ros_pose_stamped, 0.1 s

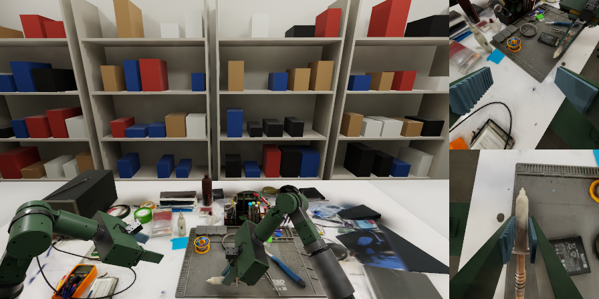R 588 -11 51, -2 52 -85, 100 3 0, 17. L 593 200 153, 46 -54 -71, -76 -65 0, 86. Base. Camera 123 -2 594, 95 0 -32, -1 -100 0
right_pose: {position: {x: 0.5876, y: -0.0109, z: 0.0507}, orientation: {x: -0.669, y: -0.692, z: -0.191, w: 0.195}}
right_gripper: {position: 0.0172}
left_pose: {position: {x: 0.5929, y: 0.2005, z: 0.1526}, orientation: {x: 0.840, y: -0.386, z: 0.346, w: 0.160}}
left_gripper: {position: 0.0860}
base: {forward: 0.0000, left: 0.0000, turn_left: 0.000}

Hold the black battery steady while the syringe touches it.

right_pose: {position: {x: 0.5878, y: -0.0110, z: 0.0529}, orientation: {x: -0.669, y: -0.691, z: -0.191, w: 0.196}}
right_gripper: {position: 0.0000}
left_pose: {position: {x: 0.5930, y: 0.2006, z: 0.1526}, orientation: {x: 0.840, y: -0.386, z: 0.347, w: 0.160}}
